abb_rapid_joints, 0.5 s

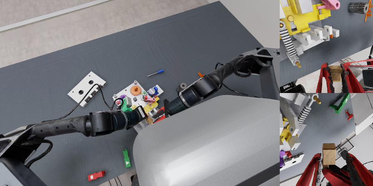R joints 24 132 -32 -25 -43 -125, 246 -29 195, -5 77 -63, -73 40 55, 29. L joints -31 144 -38 25 55 -114, 276 6 196, 2 -65 -76, 5 -76 65, 14. Camera 169 76 773, 34 -15 -93, -40 -91 0
T_ROB_R: MoveAbsJ [24.5,132.0,-31.6,-25.3,-42.9,-124.8], vmax, fine, tool0;
T_ROB_R: g_MoveTo 29.2;
T_ROB_L: MoveAbsJ [-31.0,144.0,-37.8,25.3,54.9,-113.7], vmax, fine, tool0;
T_ROB_L: g_MoveTo 13.5;

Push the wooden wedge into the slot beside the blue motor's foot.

T_ROB_R: MoveAbsJ [29.8,124.4,-30.1,-15.2,-40.3,-131.8], vmax, fine, tool0;
T_ROB_R: g_MoveTo 29.9;
T_ROB_L: g_MoveTo 0.0;
